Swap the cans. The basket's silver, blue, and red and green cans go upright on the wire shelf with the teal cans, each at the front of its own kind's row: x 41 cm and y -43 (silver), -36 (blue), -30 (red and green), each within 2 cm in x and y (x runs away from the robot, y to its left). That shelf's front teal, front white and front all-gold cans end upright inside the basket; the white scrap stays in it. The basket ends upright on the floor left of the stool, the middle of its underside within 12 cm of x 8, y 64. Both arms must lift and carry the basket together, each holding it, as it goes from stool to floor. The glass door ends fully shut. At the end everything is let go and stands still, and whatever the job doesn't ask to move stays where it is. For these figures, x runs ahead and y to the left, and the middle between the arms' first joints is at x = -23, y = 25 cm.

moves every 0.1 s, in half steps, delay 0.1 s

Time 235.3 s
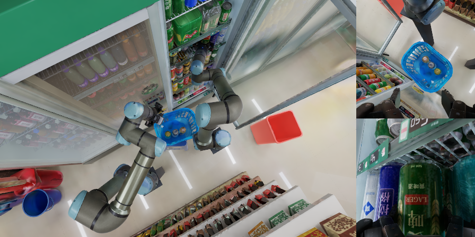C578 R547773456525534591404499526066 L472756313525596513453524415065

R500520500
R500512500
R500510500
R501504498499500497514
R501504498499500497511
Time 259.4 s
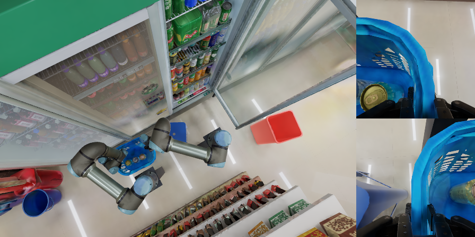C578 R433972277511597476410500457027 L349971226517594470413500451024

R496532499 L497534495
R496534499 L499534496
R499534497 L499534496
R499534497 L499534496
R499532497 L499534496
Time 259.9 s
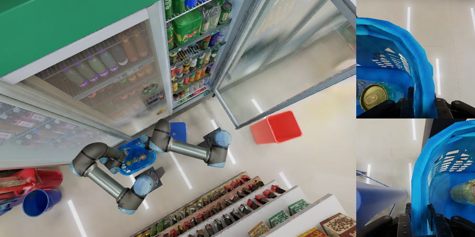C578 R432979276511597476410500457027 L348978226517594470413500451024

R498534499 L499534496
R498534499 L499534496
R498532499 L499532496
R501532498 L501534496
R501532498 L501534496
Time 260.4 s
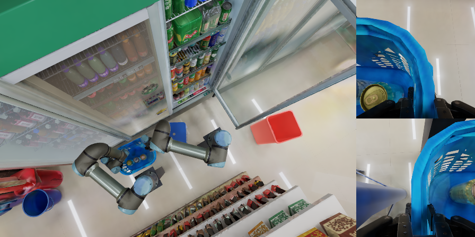C578 R432987276511597476410500457027 L348986225517594470413500451024

R501534498 L501534496
R500534500 L501534498
R500534500 L501534498
R500534500 L501534496
R501534498 L501534496
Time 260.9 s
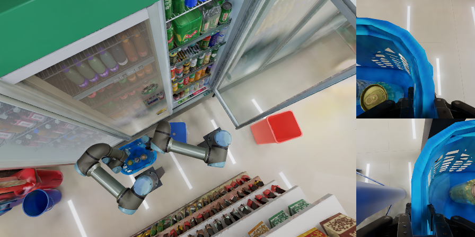C578 R431994276511597476410500457027 L348993225517594470413500451024

R501532498 L501534496
R501532498 L503534497
R500532500 L503534499
R500534500 L501534498
R500534500 L501534498
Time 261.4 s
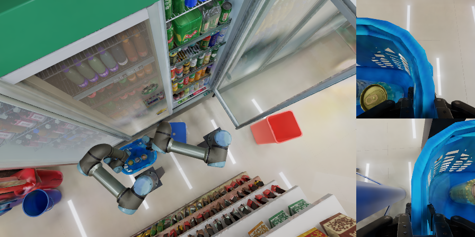C578 R432999276511597476410500457027 L348999225517594470413500451024

R500534500 L501534496
R502534501 L503534497
R503534499 L503534497
R502532501 L503534497
R500532500 L503534499
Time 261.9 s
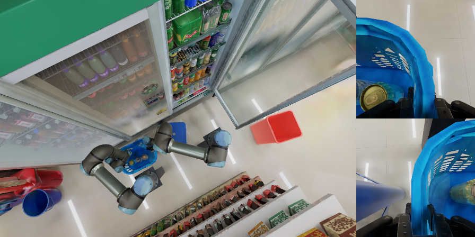C578 R432999276511597476410500457027 L348999225517594470413500451024

R500532500 L501534498
R500534500 L501534498
R500534500 L501534496
R500534500 L503534497
R500534500 L503534497
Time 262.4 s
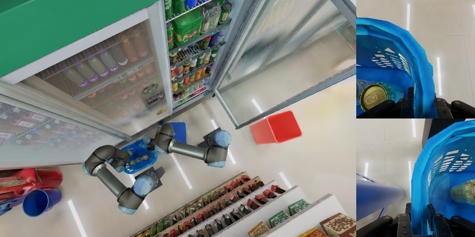C578 R431999276511597477410500457027 L348999225517594470413500451024

R502534501 L503534497
R502532501 L503532499
R502532501 L503532497
R500532500 L503532499
R500530500 L501532496
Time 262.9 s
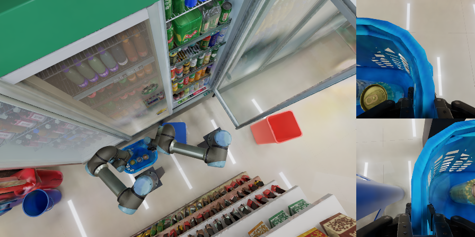C578 R432999276511597476410500457027 L348999225517594470413500451024

R500526500 L503528497
R502524501 L503524497
R500522500 L503522497
R500520500 L501520498
R500518500 L501518498
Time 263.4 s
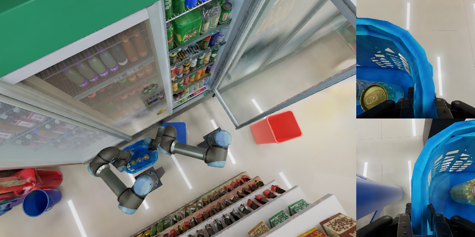C578 R432999276511597476410500457027 L348999225517594470413500451024

R500516500 L501516498
R502514501 L503516497
R502512501 L503514497
R502512501 L503514497
R500512500 L501512498
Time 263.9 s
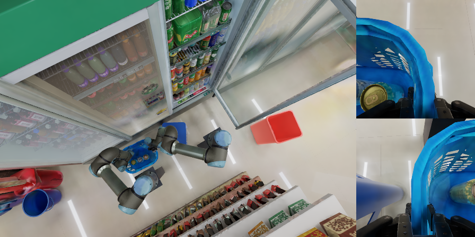C578 R432999276511597476410500457027 L348999225517594470413500451024

R500510500 L501510498
R500508500 L501508498
R502506501 L503508497
R502506501 L503508497
R502506501 L503508497
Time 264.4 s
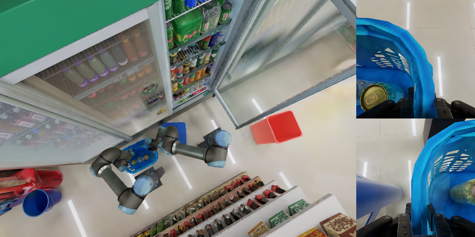C578 R432999276511597476410500457027 L348999225517594470413500451024

R500506500 L501506498
R500506500 L501506498
R500506500 L501506498
R500508500 L503508499
R500508500 L503508499
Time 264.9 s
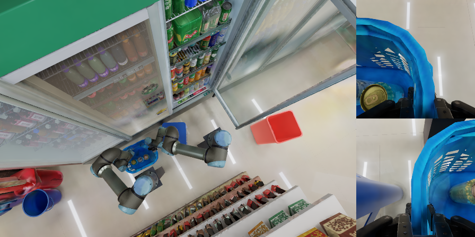C578 R432999276511597476410500457027 L348999225517594470413500451024

R500506500 L503508499
R502506501 L503506497
R500506500 L503506497
R500506500 L501506498
L501506498
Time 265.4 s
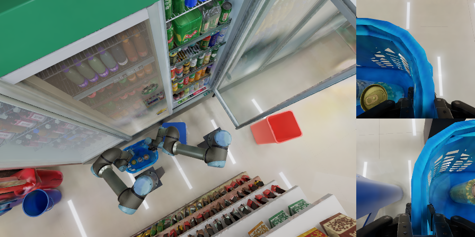C578 R432999276511597476410500457027 L348999225517594470413500451024

L501504498
L501502496
hold
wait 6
R500500500500500500533 L501500498500498500537
R500500500500500500533 L501500498500498500537
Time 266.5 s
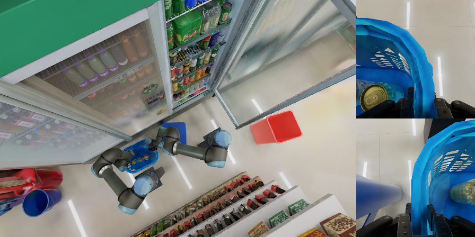C578 R432999276511597476410500457027 L348999225517594470413500451024

R500500500500500500533 L501500498500498500537
R500500500500500500525 L502500501500500500529
R500500500500500500512 L502500501500500500518
L502500501500500500506
R498472508 L495472509
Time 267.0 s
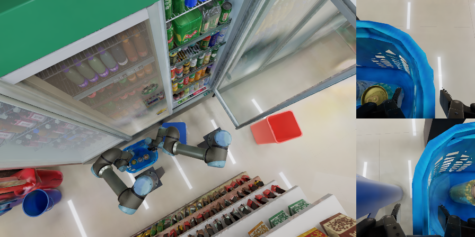C578 R432999276511597476410500457060 L348999225517594470413500450061

R493442515 L490444518
R488410523 L484414529
R481398527 L481404534
R488390517 L486394523
R491388510 L492392510
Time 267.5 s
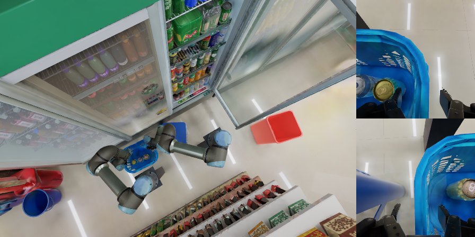C578 R431999279512596476410500457060 L346999229517594470413500450061

R496384501 L499388502
R496384501 L499386502
R496376501 L499380502
R496372501 L499376502
R496366501 L497370501
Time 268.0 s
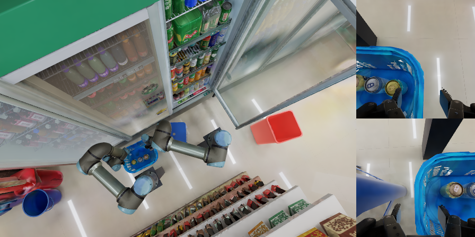C578 R430996280512596476410500457060 L345995230517594470413500450061

R496366501 L497366501
R496364501 L497366501
R496362501 L499366502
R496362499 L500366500
R496362499 L500364500
